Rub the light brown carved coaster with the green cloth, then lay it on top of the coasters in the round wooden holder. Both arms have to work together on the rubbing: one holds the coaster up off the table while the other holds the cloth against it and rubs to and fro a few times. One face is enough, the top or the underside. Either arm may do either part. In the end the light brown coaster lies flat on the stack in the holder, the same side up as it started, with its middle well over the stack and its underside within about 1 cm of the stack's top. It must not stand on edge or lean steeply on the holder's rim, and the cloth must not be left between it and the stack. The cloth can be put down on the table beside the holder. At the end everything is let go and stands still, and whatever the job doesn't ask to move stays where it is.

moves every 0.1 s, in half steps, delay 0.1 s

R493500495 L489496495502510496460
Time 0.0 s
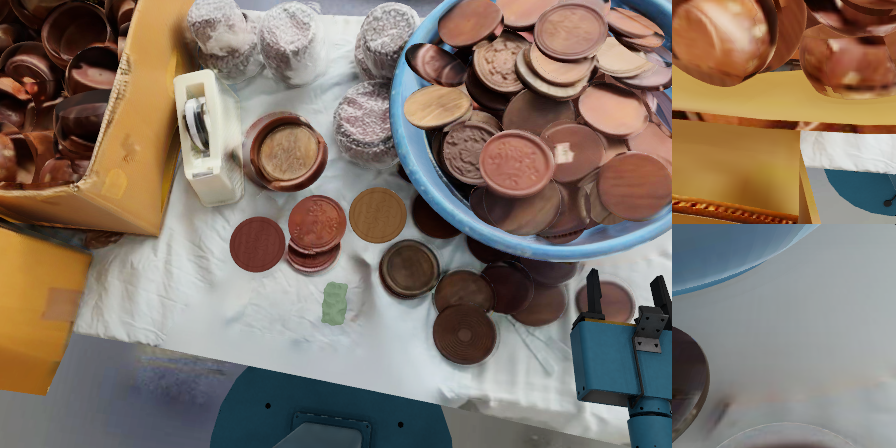C575 R574679276511538592599501488072e559659131 L373610319499600500600501492072e335593295

R493502489500500502500 L483494488501522492460
R478500480501502506500 L459486472502538484460e408486470
R469498471503502508500e486478467 L439478459505552475460e374482450
R452498467501502512500e478474464 L411468440511552469471
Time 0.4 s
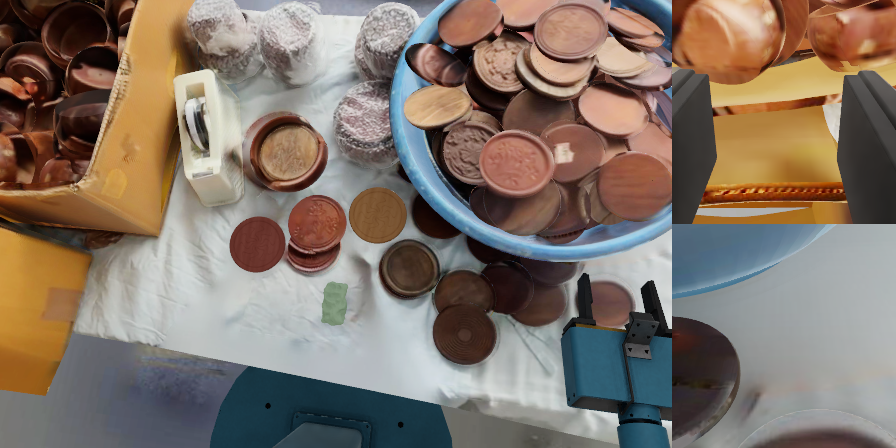C575 R568677273510536593599505487072e553657128 L364606313510599503593491464014e320592289

R440500467498504514500 L403462422512550460486
R425494474497508525500 L408460416511534458500e363508389
R415494479495510529500e424476486 L418460415510518461500e371506378
R411492492492512533500e432488504 L426460414508504467500
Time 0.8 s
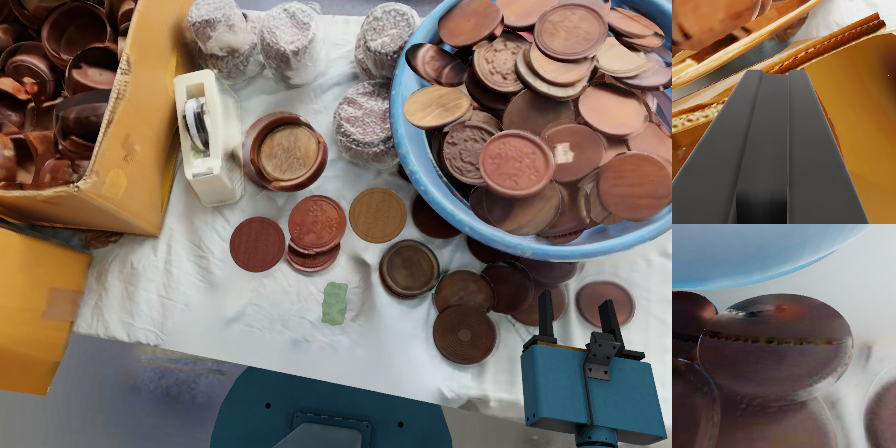C575 R552676268509539592596520482072e540652124 L345597295539592505573472438000e295594269

R408494502490512537500 L436460417507496469500
R405490517489516544500 L447462423503488473500
R404492523485518546500e426508555 L456462429501482476500
R407490529487516548500e446512556 L464460434502480480500
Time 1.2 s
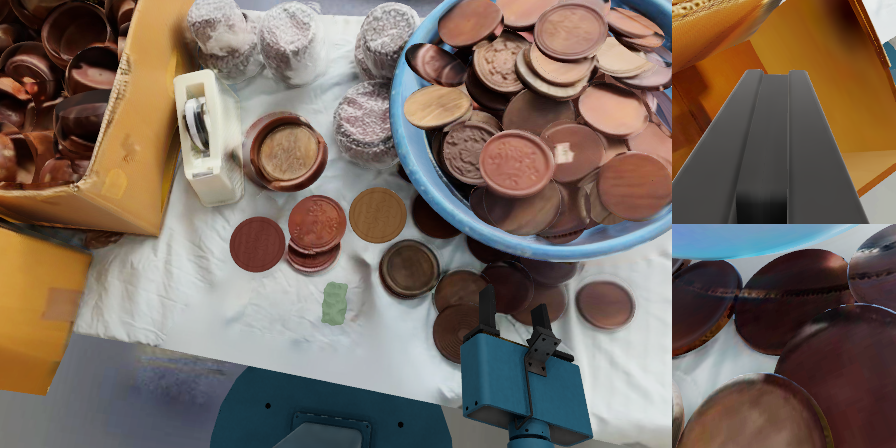C575 R531674270505550586582547468072e524651131 L334588279557581512570460442000e281596251

R413492530491516545500 L471460439500480484500
R417496532491518547500 L480462448499480488500
R421500531493516547500e515538563 L487462457497480490500
R425500535495518547500e521536558 L496464466496482496500e477470458
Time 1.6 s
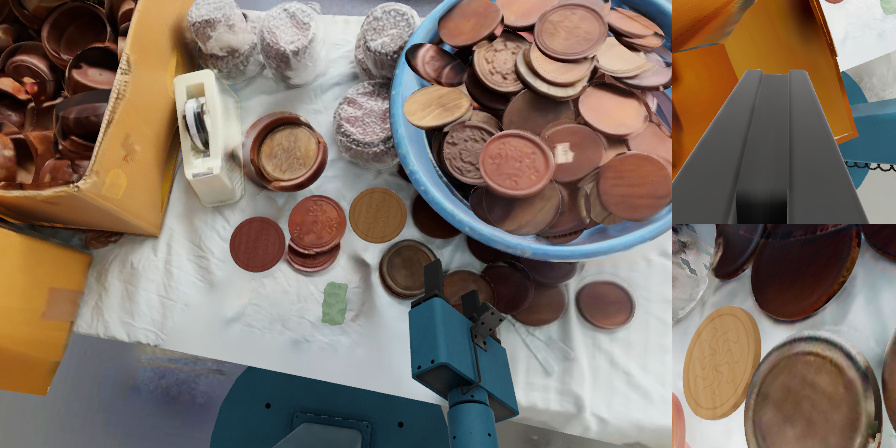C575 R513672277497556583555570455072e517655143 L329580267561576522575453454000e276594241

R432502536495518545500 L501466472496486500500e477462458
R439502533497516541500 L508470479496490502500
R447504530498514538500e515520541 L515472486496494504500
R458506523497512530500e518518532 L522476496497498508500
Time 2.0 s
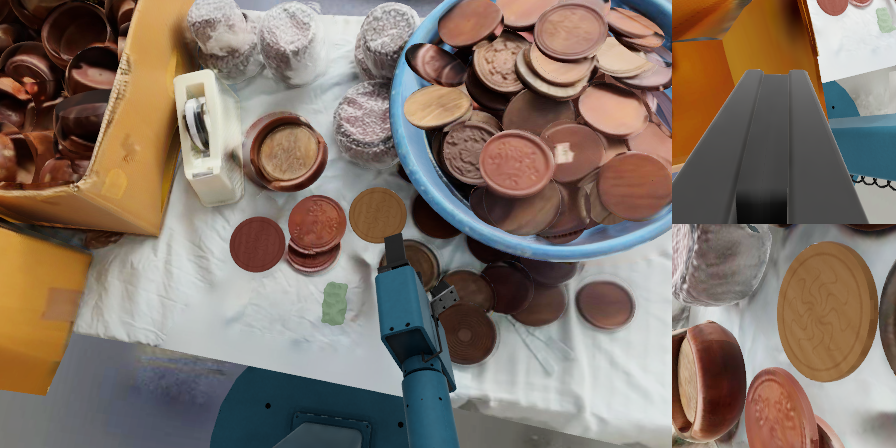C575 R499671285489555583523583449072e518660153 L330573263557578525580454462000e272584233

R468508518499510522500 L527478503497502510500
R479506512498506516500 L533486510497508512500
R489508505497504510500e529518523 L538490516498512514500
R496506502e545524523 L545496523498518514500
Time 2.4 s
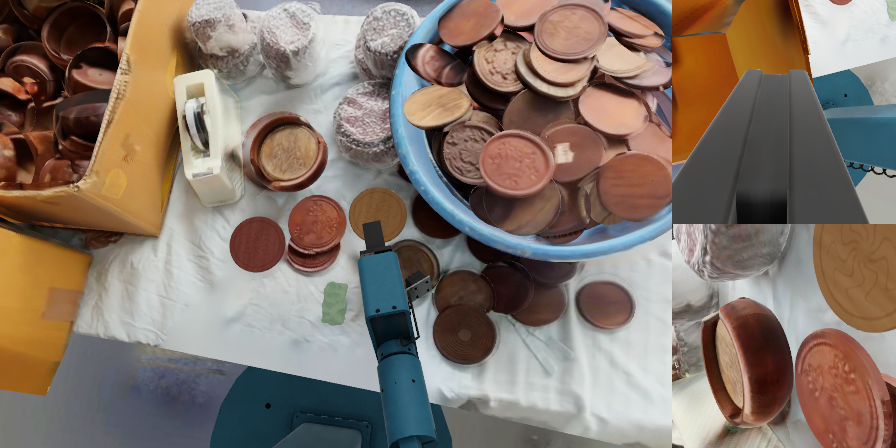C575 R493671287486554583508584447072e519662157 L337569264551583522582461457000e270568223

R502508500 L549500527500522514500
R504508500 L554510532501526512500
R506508497e543520523 L558516536501528512500e534386478
R506508497e556524530 L565524539503532510500
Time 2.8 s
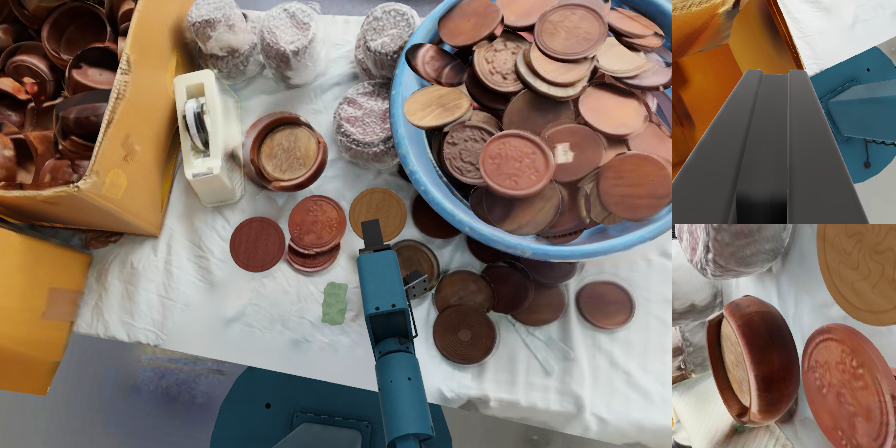C575 R492672287486554583508584446072e524665160 L349570271546588515574471440000e273544214

R506506501 L571530542505536507500
R502504500 L575538544506540503500
R504504498e552520534 L580544545508542501500
R502504498e565524543 L586552545510542497500
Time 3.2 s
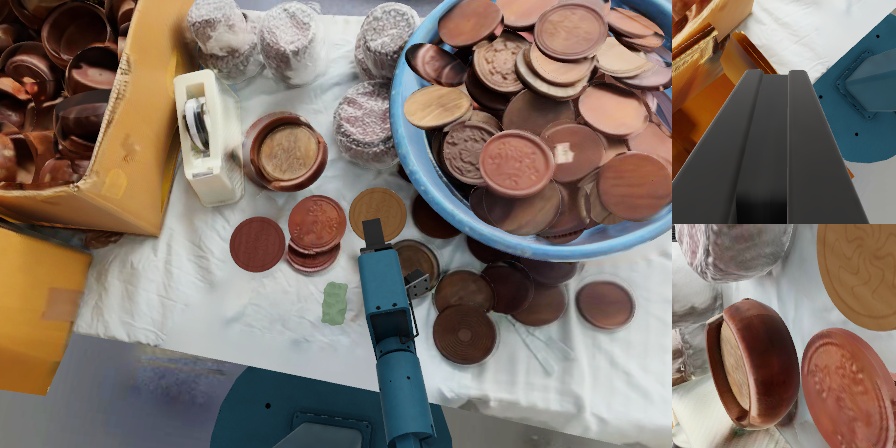C575 R493672287486554583508584446072e530667164 L365577281546588507553479418000e283528222

L592558544509542495500
L595568542511542491500
Re542512531 L597574541511544489500e538514604
Re549514539 L599580539511542487500e541528612
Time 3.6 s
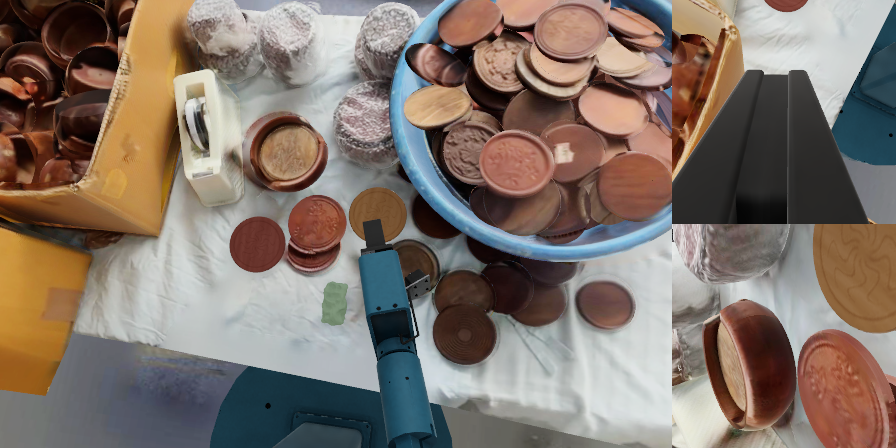C575 R493672287486554583509584446072e536669167 L385590290552585499520487403000e292524239

L605586536510540485500
L606590532510538485500
L610594532510536485500
Re534508530 L612596528511532487500e565570611
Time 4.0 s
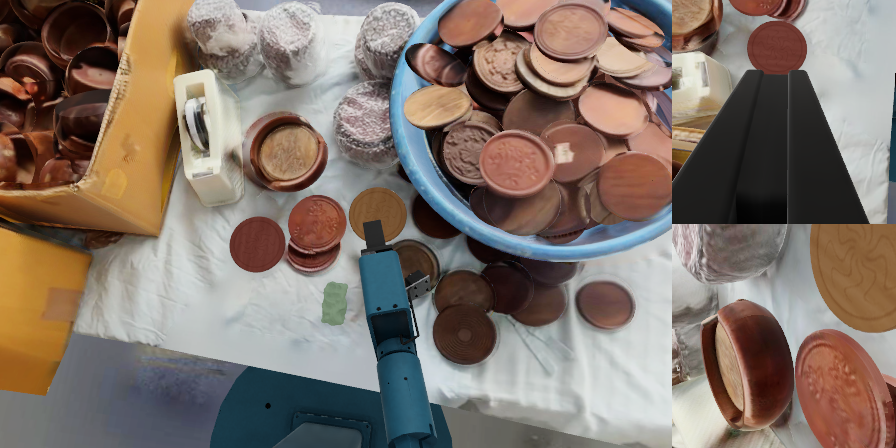C575 R493672287486554583509584447072e540670171 L409608298560579491488497401000e304531262

Re534508530 L612600526511528487500e570580607
L615600523513526490500
L613600521514522496500
L613592519517516504500
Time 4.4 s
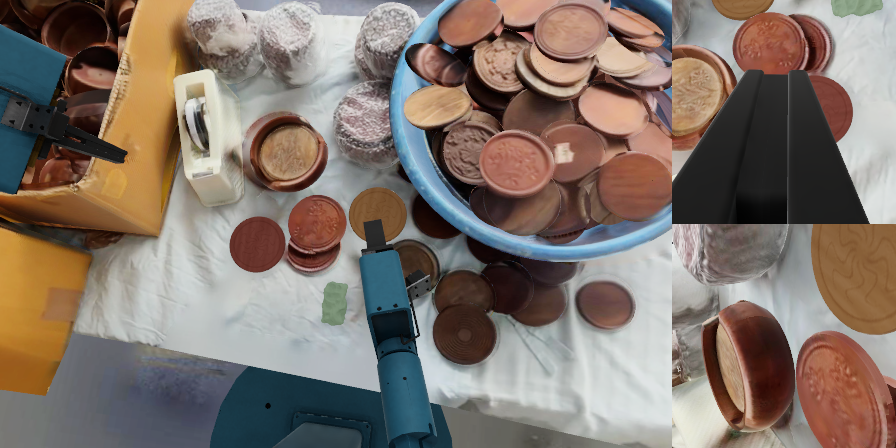C575 R493672288486554583509584447072e543671174 L433628303563577487468510406000e325541282

Re523504524 L613590519517510510500
Re525504523 L611580524525508521500e677472534
L610570528530504533500e714444506
L589548524530502537500
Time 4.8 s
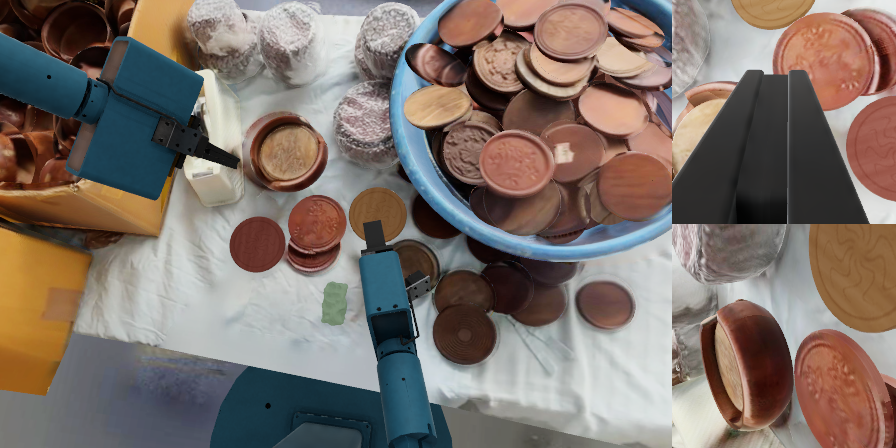C575 R493672287486554583509584447072e545671176 L457646308549587498460520410000e358539289

L569532522528500535500
L544518519521498526500
Re516502516 L528508513514500519500
Re514502515 L511502509507498507500
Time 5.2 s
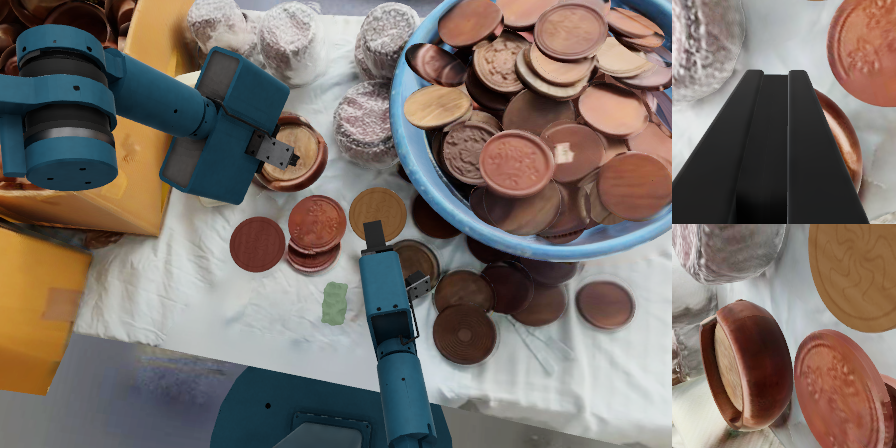C575 R493673287486554583509584446072e546671177 L468650311531594512455526415000e389530282

L504500504
L498500504e491506507
L499500506e491508509
L498500504
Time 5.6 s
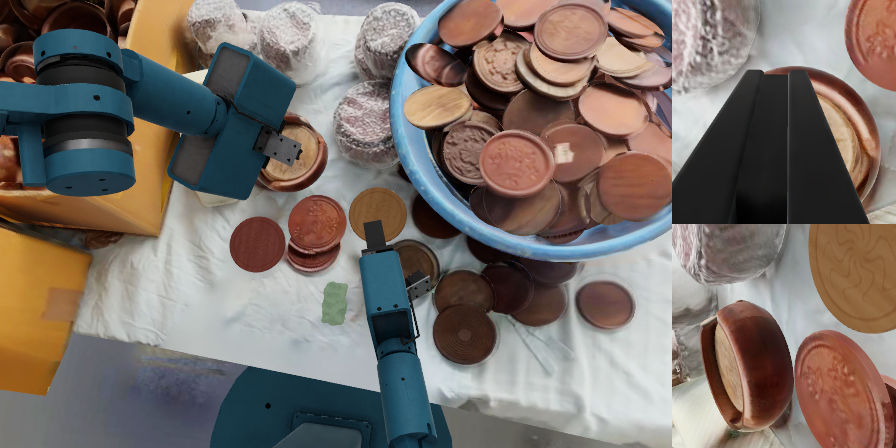C575 R493672287486554583509584447072e547672178 L469649312530594515455528415000e393529280

hold
hold
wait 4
L506508499
L508514499
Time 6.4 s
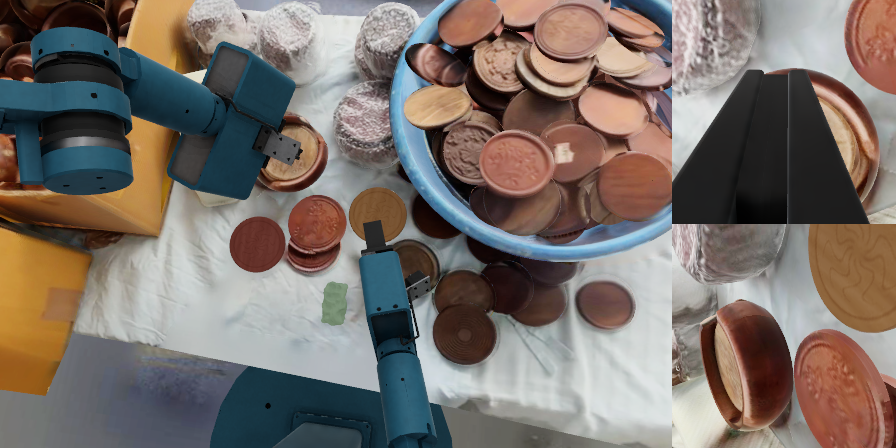C575 R493672287486554583509584447072e547672178 L469650312531594514456527414000e393530281

L514530498500500502500
L522544496
L531560492500500504500
L537572492e547562509
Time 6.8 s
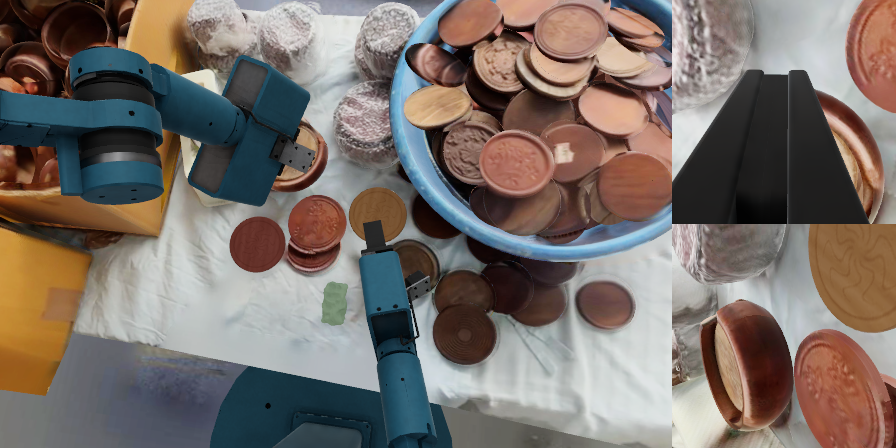C575 R493672287486554583509584447072e547672178 L473658312529595514456527414000e400536281

L541580489500502504500e546572511
L541584489500502504500
L535578490
L529572491502500504500
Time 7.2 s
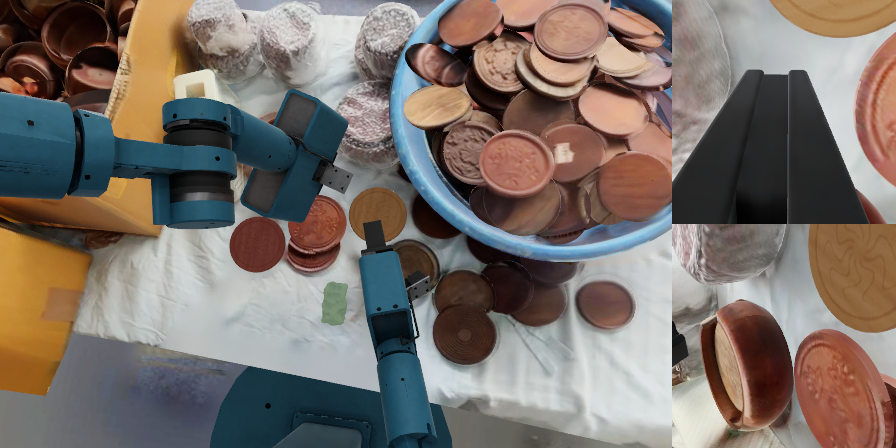C575 R493672287486554583509584447072e547672178 L481675310527595515455526415000e409550282

L519560494
L513552494e498562516
L506538497e481554524
L504528496
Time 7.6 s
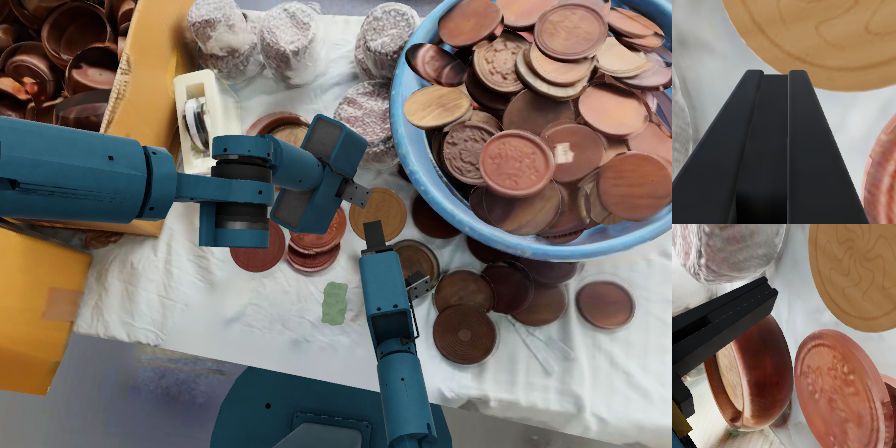C575 R493672287486554583509584447072e547672178 L484687309526595516454526415000e414560282

L502518498
L500512500
L500504500e487516510
Le485512510
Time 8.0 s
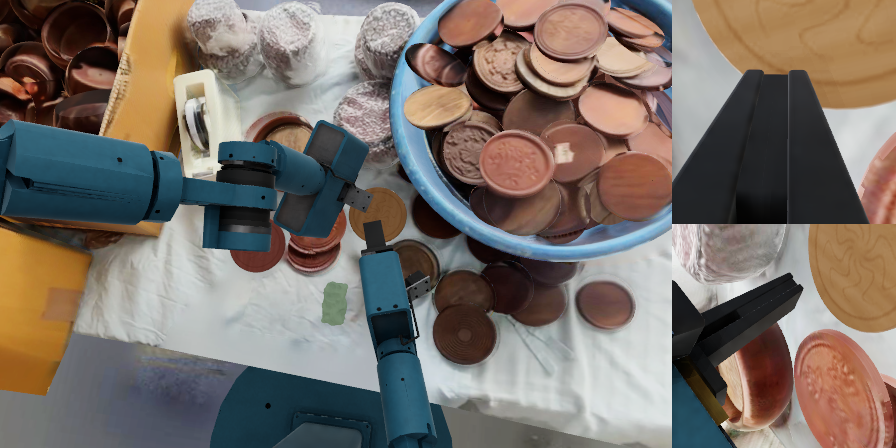C575 R493672287486554583509584447072e547672178 L485688310526595516454527416000e413563283

hold
hold
hold
hold
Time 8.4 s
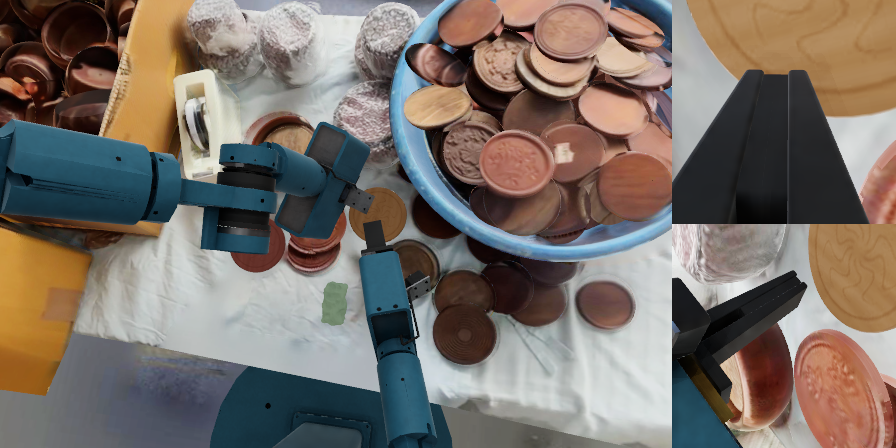C575 R493672287486554583509584447072e547672178 L485688309526595516454527415000e412565284

hold
L502504500
L502508500
L504514500e487528510
L504518502e483538512
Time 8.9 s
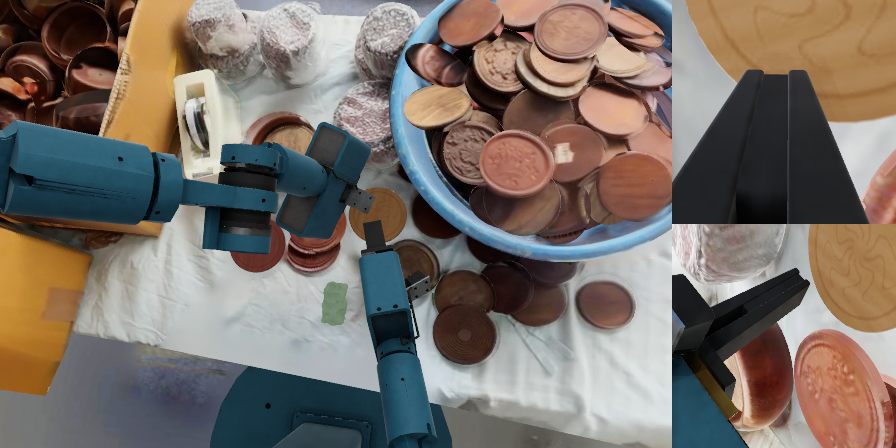C575 R493672287486554583509584447072e547672178 L486690310526595517454527416000e411567285

L502516498
L498510496
L494506499
L494506497e479518512
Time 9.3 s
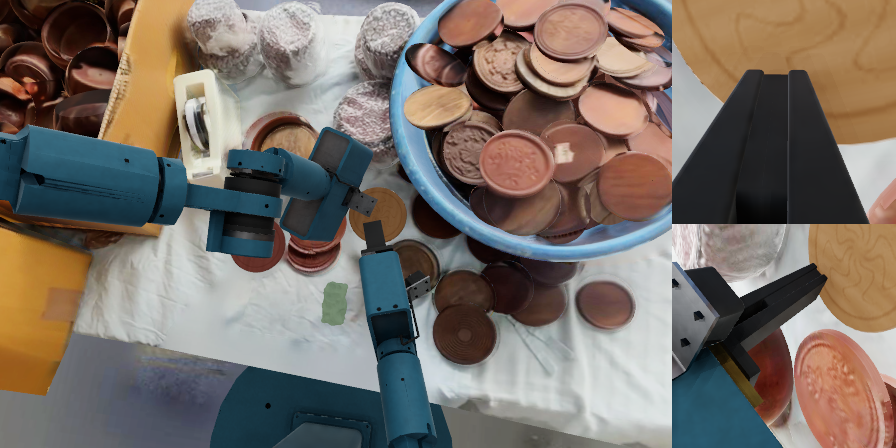C575 R493672287486554583509584447072e547672178 L486692309526595516454527415000e409571286

L492506497e474524515
L491506495
L492504499495500494500
L494502501495500493500
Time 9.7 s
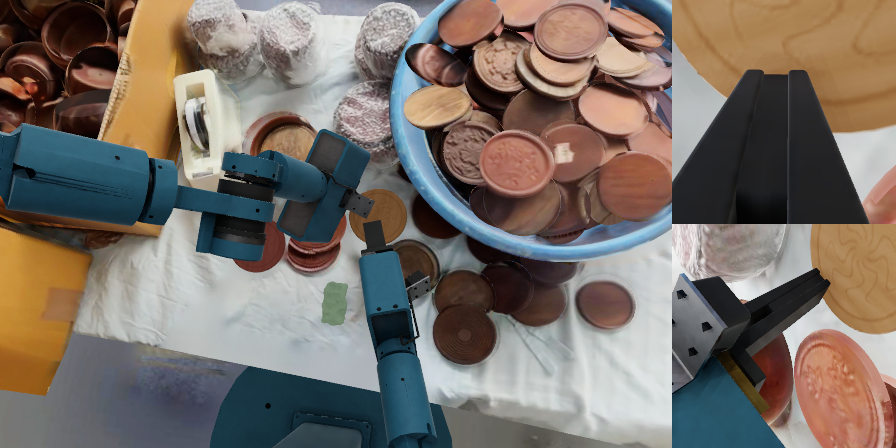C575 R493672287486554583509584447072e547672178 L485692309529595515455527415000e405574289

L494502501493500491500
L494502501493500489500e448530522
L492502503493498489500e446532522
L492504501493498489500
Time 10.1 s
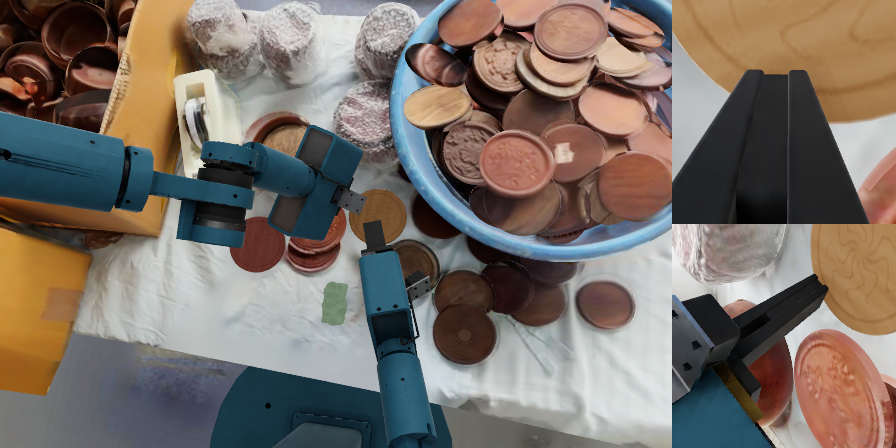C575 R493672287486554583509584447072e547672178 L484692309536593511457527414000e397577292

L492502501493500489500
L492502501492500487500
L494502503492498487500
L492502503493500489500
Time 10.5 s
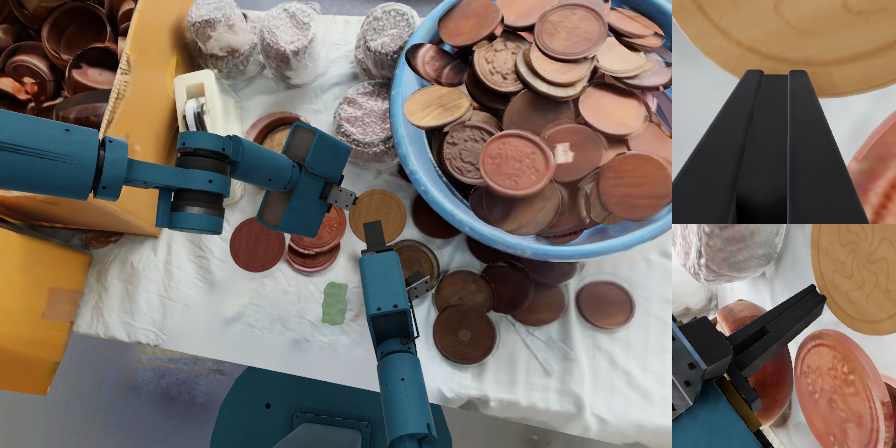C575 R493672287486554583509584447072e547672178 L483693309544589506459526412000e389581295

L494502503495500493500
L496502500495498494500
hold
hold
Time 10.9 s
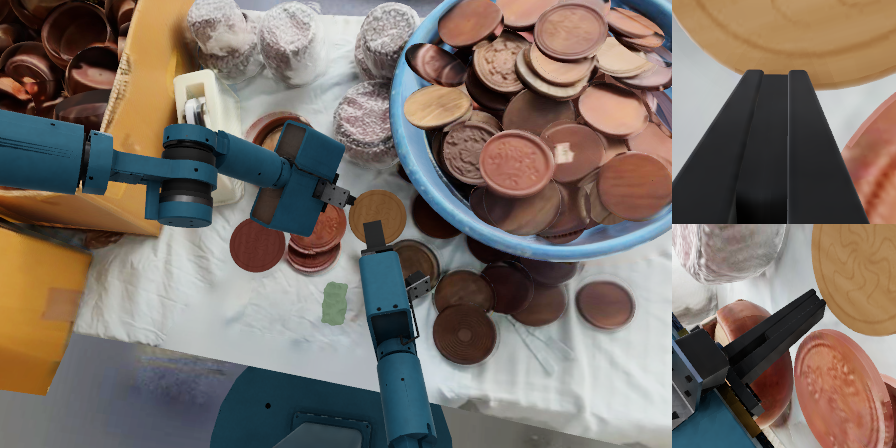C575 R493672287486554583509584447072e547672178 L482693309548588503460525412000e384584296

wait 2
L500496500
L500490500
L504486500505500507500
L510482499508500513500
L519484494515502522500
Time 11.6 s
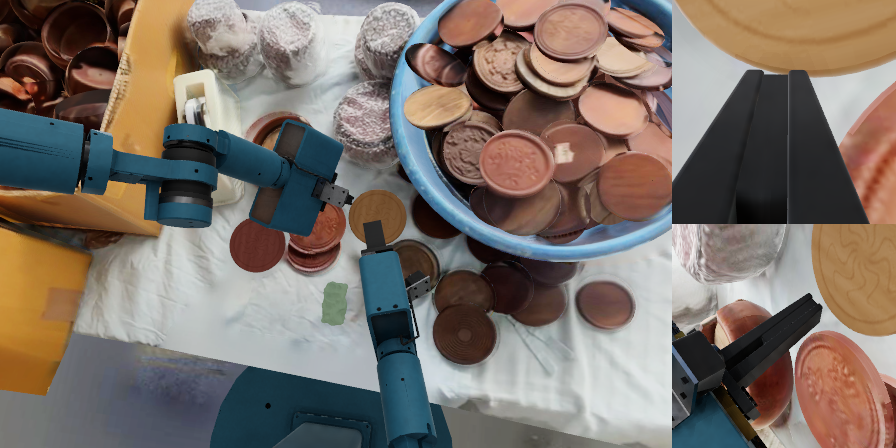C575 R493672287486554583509584447072e547672178 L482691309544590505460524412000e389580294

L525490491520502530500
L523492493515502524500
L517494494510502515500e544502481
L508496499505500507500e513510494
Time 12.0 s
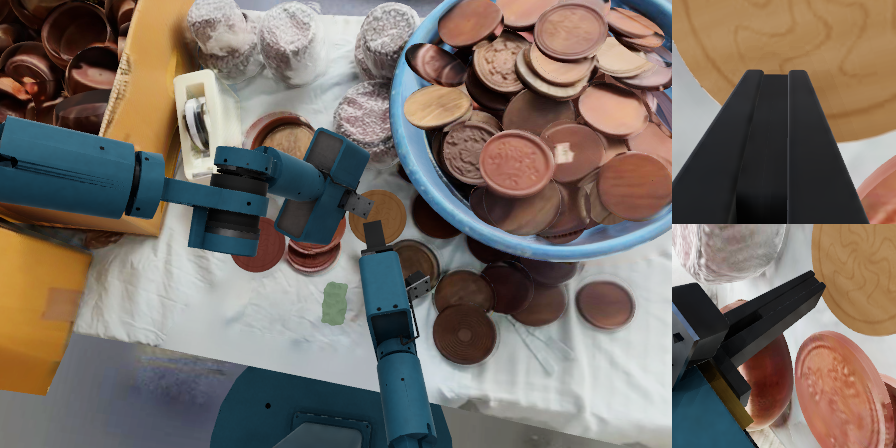C575 R493672287486554583509584447072e547672178 L485690308527595516454527415000e403574290

L506498497
hold
hold
hold
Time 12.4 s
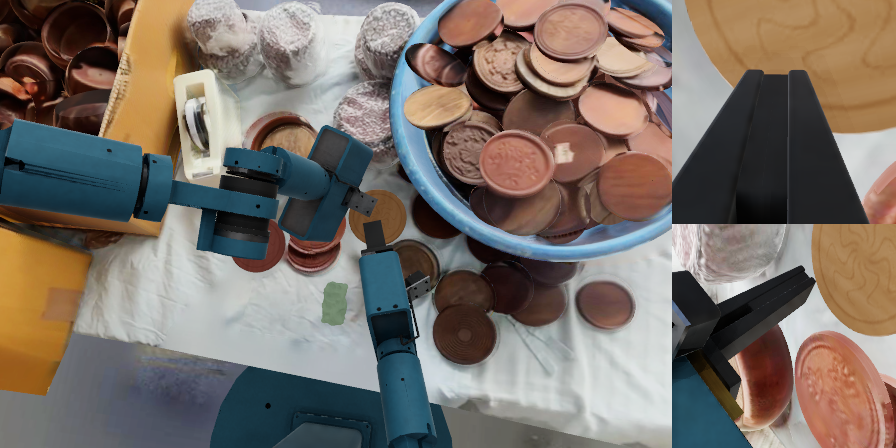C575 R493672287486554583509584447072e547672178 L486689308526595516454527415000e404575289

L502504500
L502508500
L502512498
L502514498e490526503
L498512498e485528506
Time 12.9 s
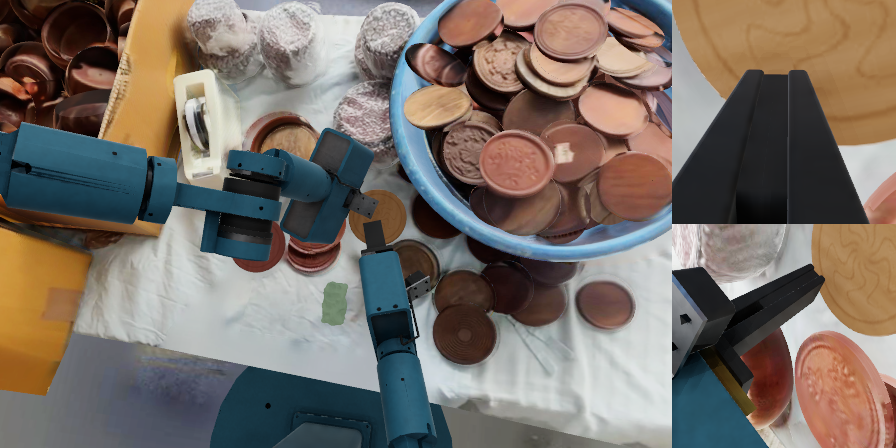C575 R493672287486554583509584447072e547672178 L486692308525595516454527415000e404577289

L495510494
L494506497
L492506497
L492506497e481516508
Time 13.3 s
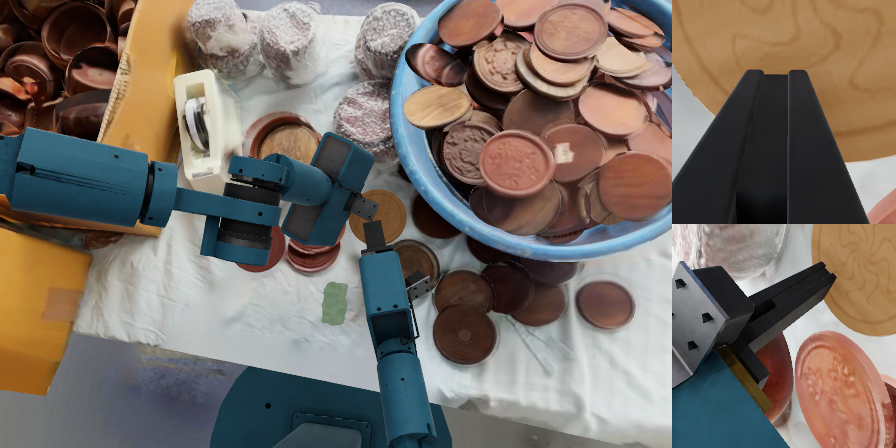C575 R493672287486554583509584447072e547672178 L487692308527595516454528415000e402580290

L492504497500500498500e475520509
L493504495495500493500
L492504499493500491500
L492504499493500491500
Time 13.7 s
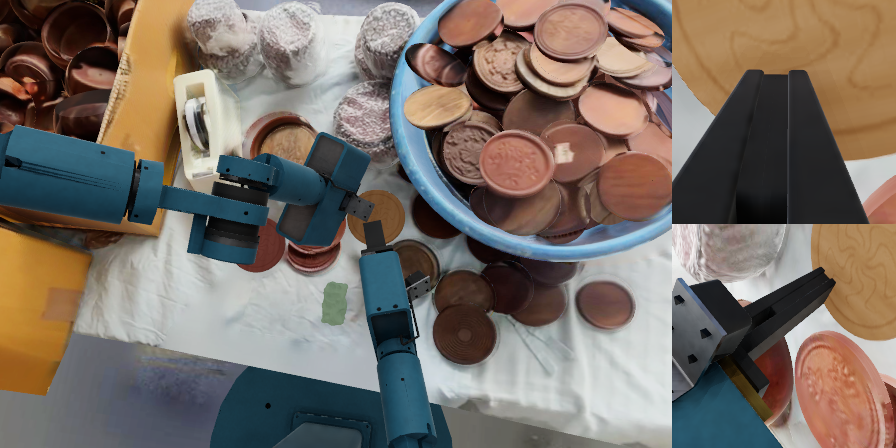C575 R493672287486554583509584447072e547672178 L486692307532594514455528415000e397583292

L494504499493500491500
L494504499495500493500
L494504499497500494500
L494504499
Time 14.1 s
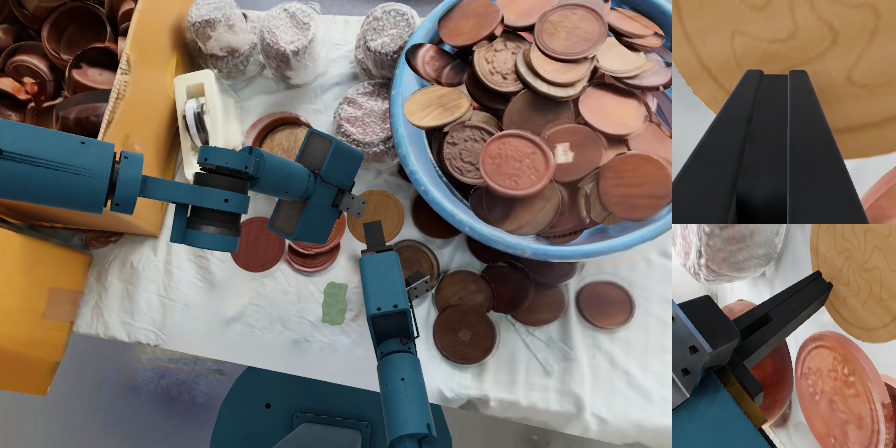C575 R493672287486554583509584447072e547672178 L485692307538592511457528414000e392585294

L496504498
L498504498
L498504498
L498502498
L496502500
L496504500e496510500
L498504498
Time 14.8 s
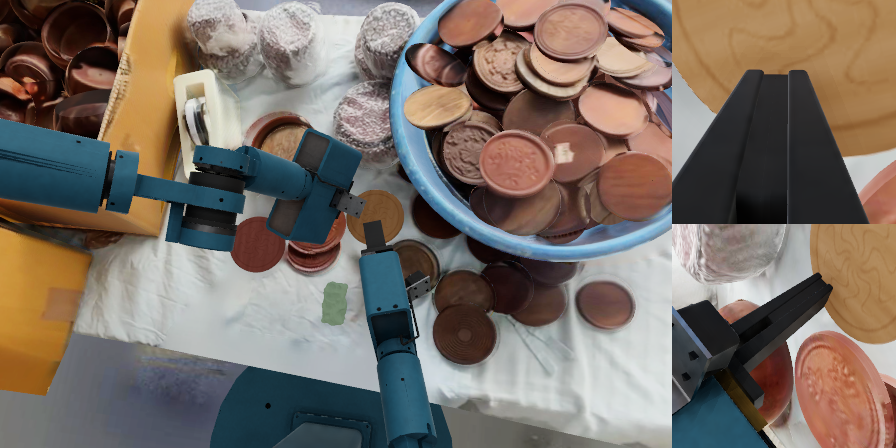C575 R493672287486554583509584447072e547672178 L485692307538592511457528414000e391585294

L498504498
L498502498
L498502498
L498504498
L498504498
L496504500498500500500
L496504500498500496500
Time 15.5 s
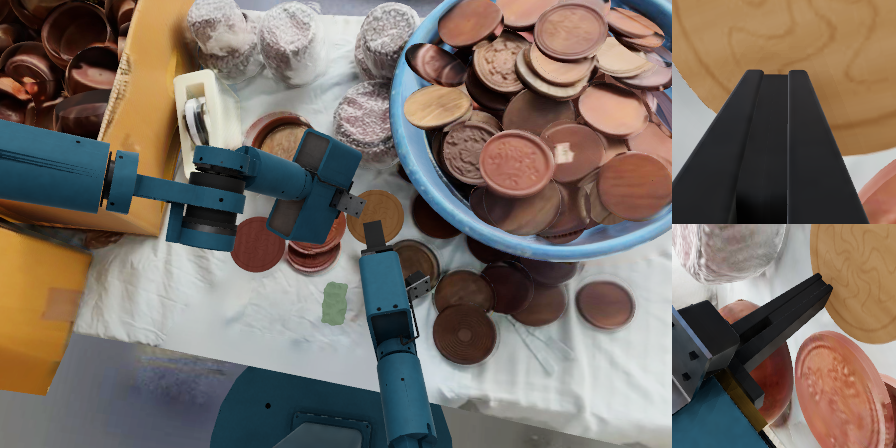C575 R493672287486554583509584447072e547672178 L485692307538592510457528414000e389586294

L496502500495498493500
L492502501493500491500
L492504501495500493500
L494504501496498496500
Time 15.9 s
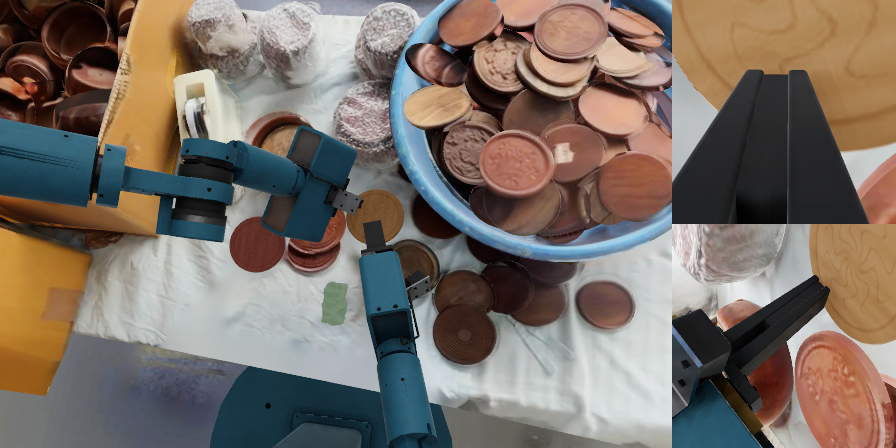C575 R493672287486554583509584447072e547672178 L485692308544590507459527413000e386588295

L496502498
L498502498
hold
hold
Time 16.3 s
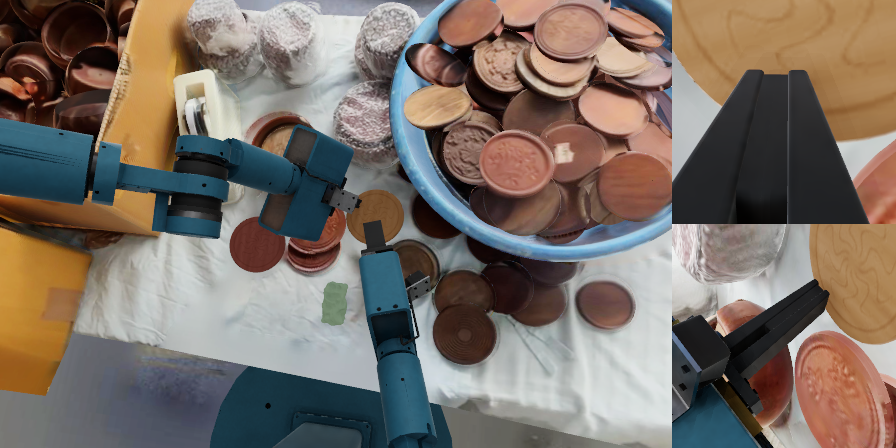C575 R493672287486554583509584447072e547672178 L484692308544589506460526412000e384589295

L498504500
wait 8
L496502498
L494504499
L494504501
L496502500
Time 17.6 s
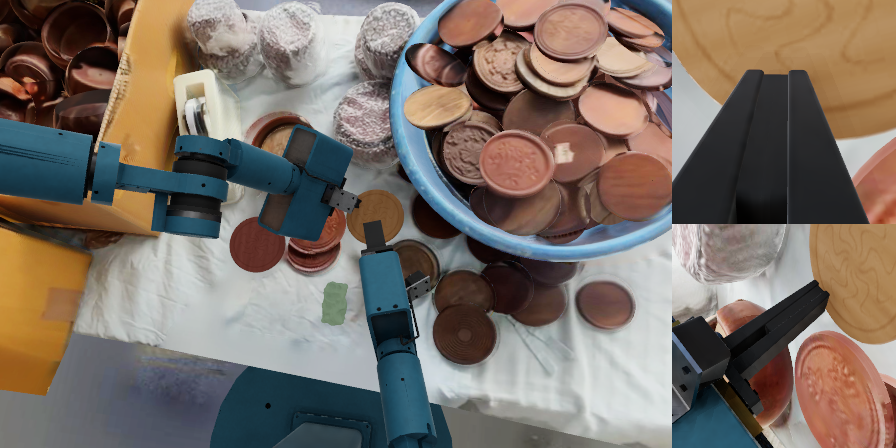C575 R493672287486554583509584447072e547672178 L484692308544589506460526412000e385588295

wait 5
L498504498
hold
L498502498503500506500
L498502498507500511500
L500502500510502513500
L500504498508502513500
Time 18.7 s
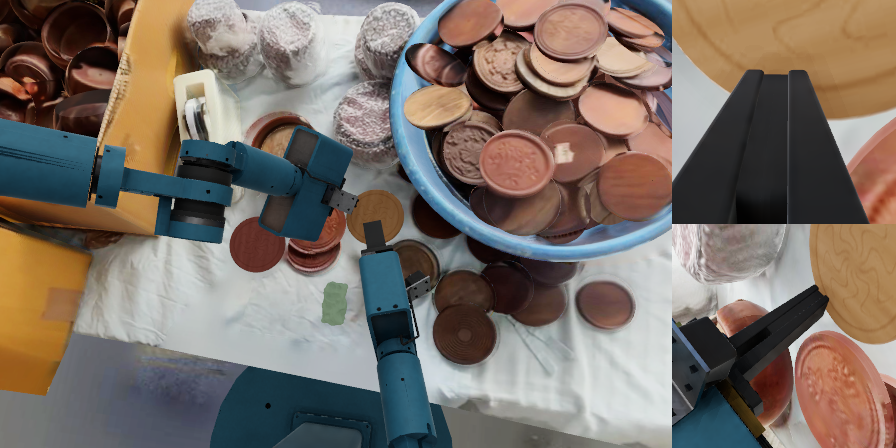C575 R493672287486554583509584447072e547672178 L483692308538592510458527413000e387587295

L498504498505500509500
L498502498503500506500
L496502498
L496504498
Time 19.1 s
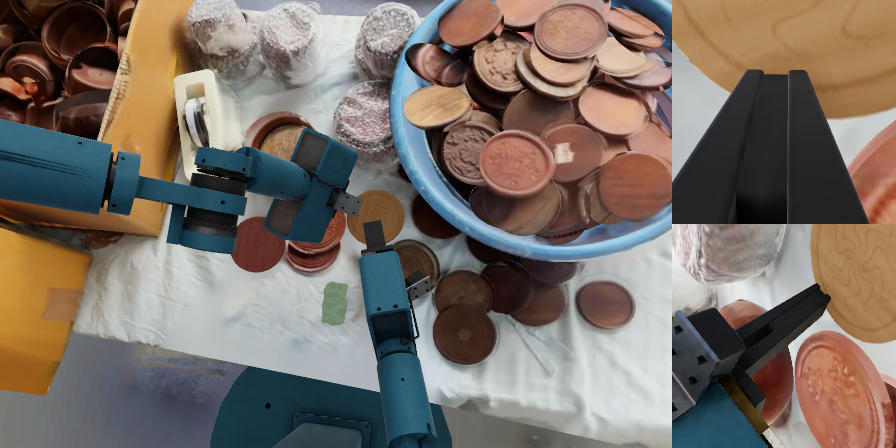C575 R493672287486554583509584447072e547672178 L483692308534593513457528414000e391585294

L496504500
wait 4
L498502498
hold
L498504498
L498504498
hold
hold
hold
L498502498
L496504498
L494506497
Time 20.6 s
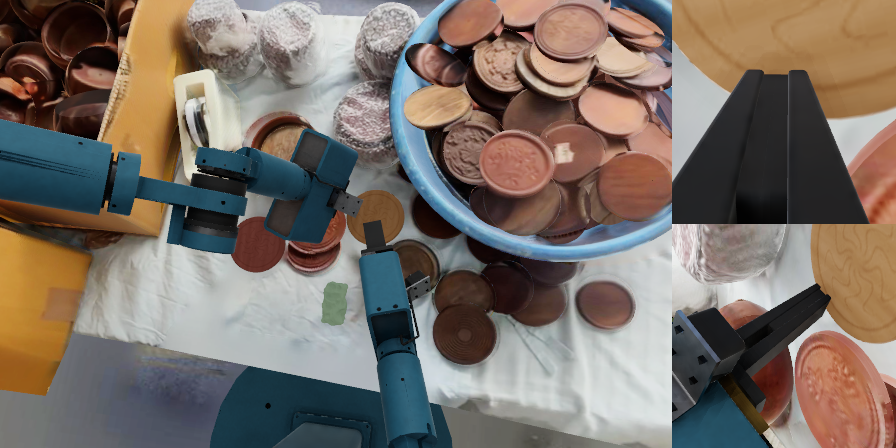C575 R493672287486554583509584447072e547672178 L483692308534593513457528414000e391585294

L494506497497500494500
L494506497495500491500
L492508497493500491500
L490508499493500491500
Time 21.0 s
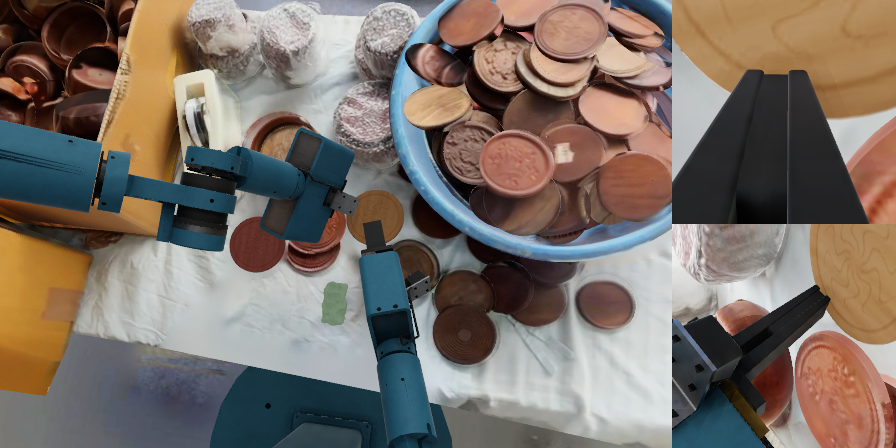C575 R493672287486554583509584447072e547672178 L483692308540591510458528413000e387586295

L494506499496500496500
L496506498
L496504496
L496504498
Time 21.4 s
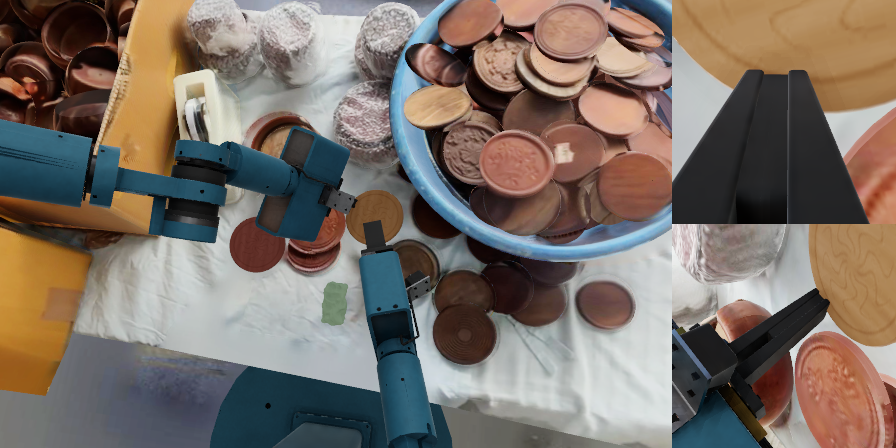C575 R493672287486554583509584447072e547672178 L482693308542590508459527413000e384588295

L496504498
L496504498
L496506498
L496504498
L496504498
L496504498
L498504498
L498504498
L496504498
L496506498498500496500
L496506498495500491500
L494506497493500491500
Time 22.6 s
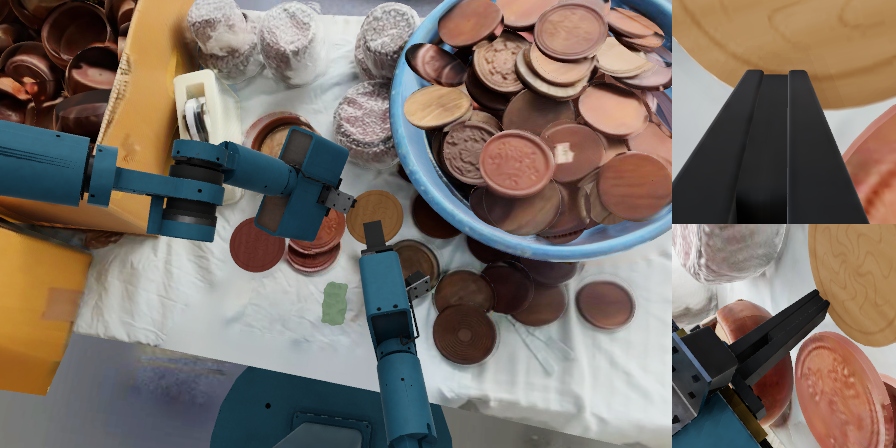C575 R493672287486554583509584447072e547672178 L482693308545589507460527412000e382589296

L494506499493500491500
L496506498495500494500
L496506496
L496504498
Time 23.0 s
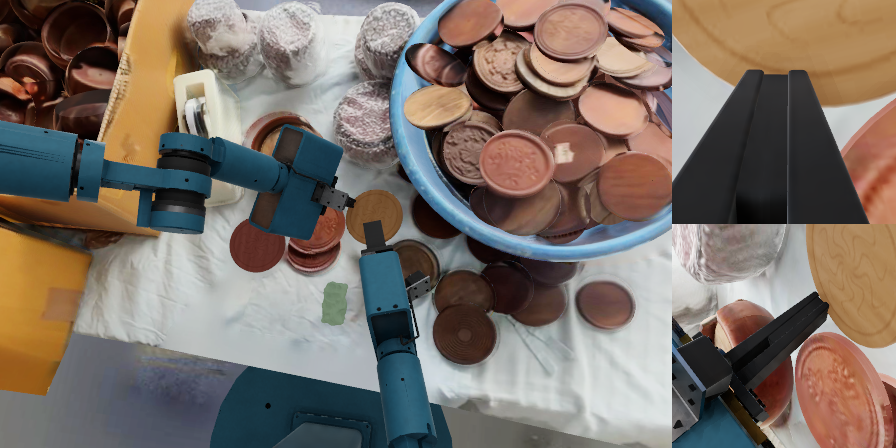C575 R493672287486554583509584447072e546672178 L482693308549587504461526412000e379591296

L498504498
L498504498
L496504498
L496506498
L498504498
L498504498
L496504498
L496504498
L498504498
L498504498
R497506506498504496495 L496506498
R491514513495510493495 L496504498
R483522524492518487500 L498504498
R477532531490524481500 L498504498
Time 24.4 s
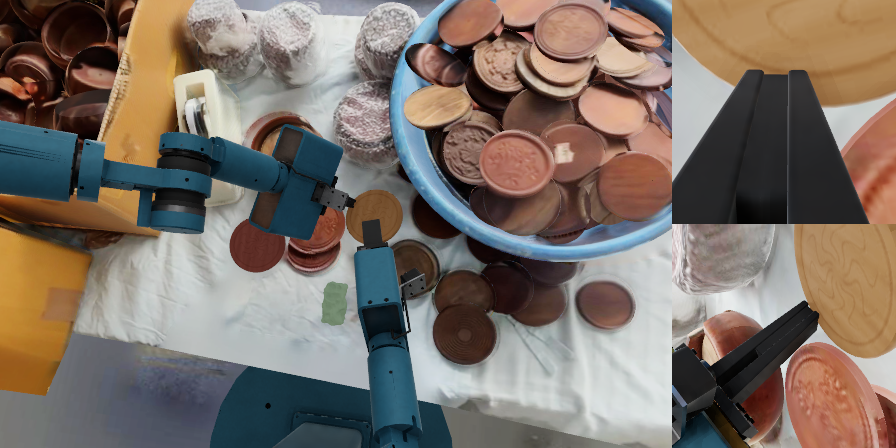C575 R492676290496558581510581442068e541671183 L482693308549587504461526411000e379591296

R477532529490520483500e451486568 L496504498
R481530524492514487500e476488569 L496504498
R492524519499508492500 L496504498
R495524507 L498506498
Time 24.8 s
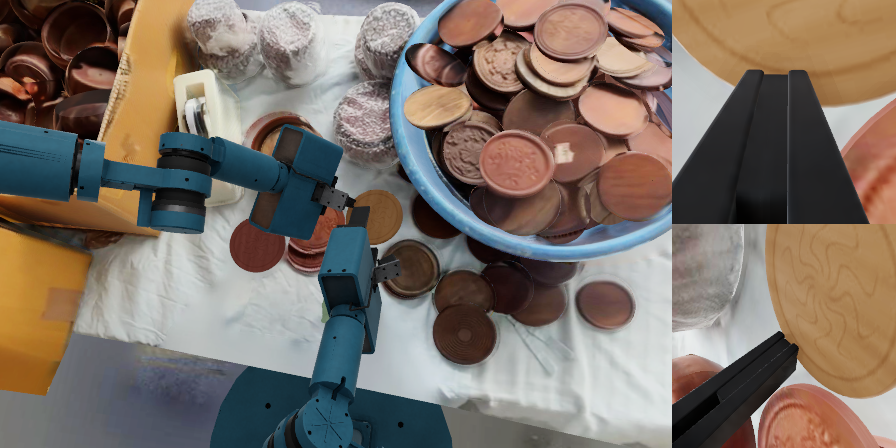C575 R488682295511562578510577437068e533669193 L482693308549587504461526411000e379591296

R500522502e523502522 L498504498
R500516502e527502529 L496504498
R502504504 L496504498
L498504498
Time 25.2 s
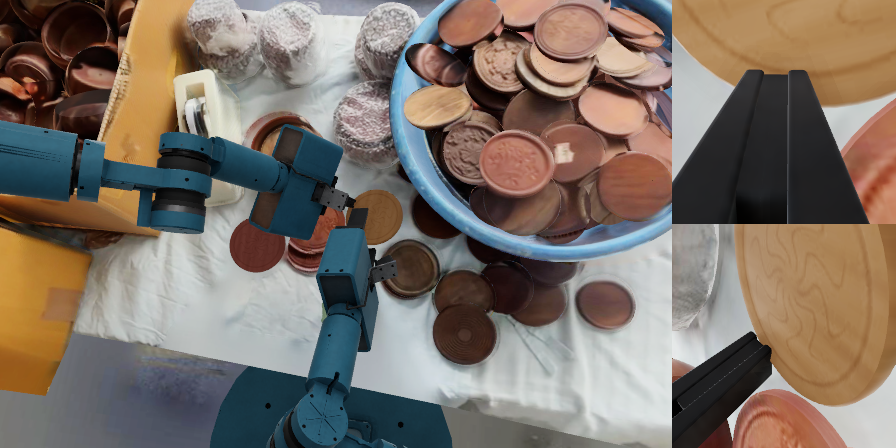C575 R488686295512561578510577438068e536669196 L482693308549587504461526411000e379591296

L498504498
L496504498
L496504498
L498504498
L498506498
L496504498
L496504498
L496504498
L498504498
L498506498
L496504498
L496504498
L496506498
R502500504 L498504498
R505500509502498502500 L498504498
R506498515507498505500 L496504498
R508500519509500505500e539502524 L496504498
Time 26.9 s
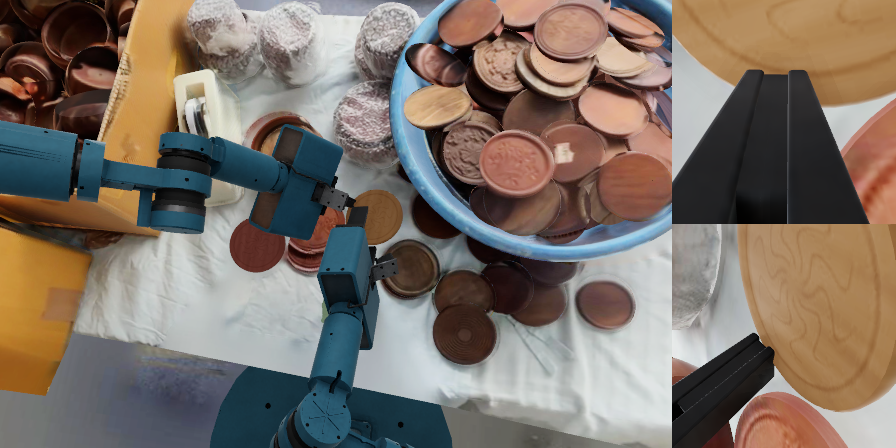C575 R488686297509560579510579439068e538669197 L482693308549587504462526411000e379591296

R510500519509500507500e543502525 L498504498
R509496523511498511500 L498504498
R506498515507500509500 L496506498
R505500509505500506500 L496504498
